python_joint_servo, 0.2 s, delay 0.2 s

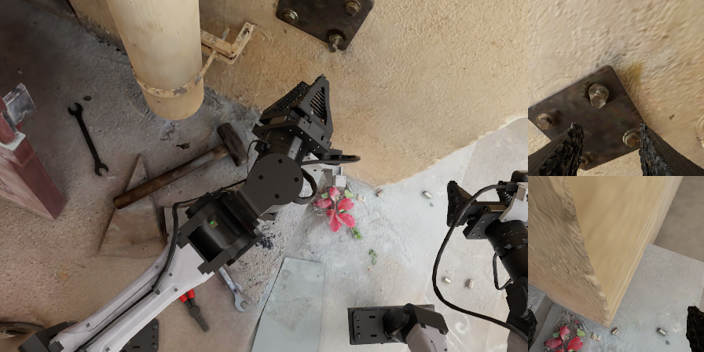R joints -19 50 64 -49 -16 -10, 268 -359 294, 83 0 -56, -1 -100 -2, 94. L joints -50 94 94 -2 -24 119, 386 -32 427, 90 -44 -3, 19 46 -87, 38. Camera 149 112 948, 21 -13 -97, -2 -99 13
right.servo_j([-0.335, 0.874, 1.116, -0.862, -0.277, -0.183])
right.gripper.move(0.094)
left.servo_j([-0.873, 1.644, 1.641, -0.027, -0.420, 2.075])
left.gripper.move(0.038)

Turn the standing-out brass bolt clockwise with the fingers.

left.servo_j([-0.882, 1.621, 1.634, -0.011, -0.436, 2.059])
left.gripper.move(0.037)
